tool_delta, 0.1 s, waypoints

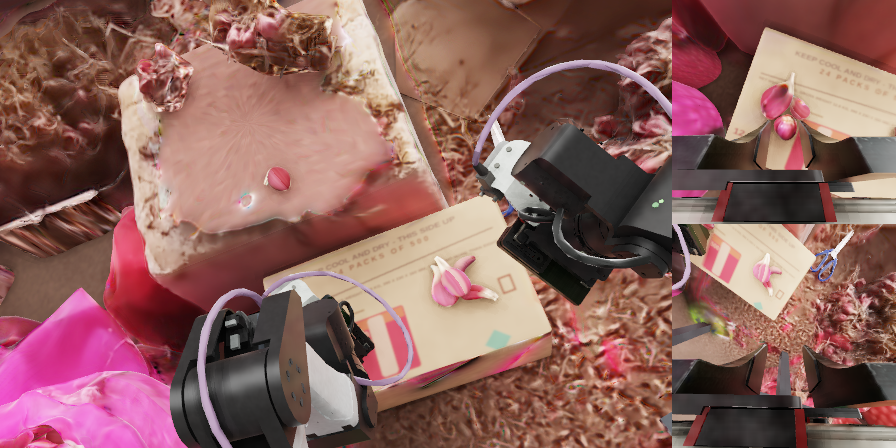R 26 733 262, -39 86 32, 63 -1 77, 57. L -311 926 239, -45 65 61, 81 0 59, 45. Camera 1114, -28 87 40, 95 31 0

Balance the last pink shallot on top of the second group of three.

R500499500500501501501 L528506487499501501498
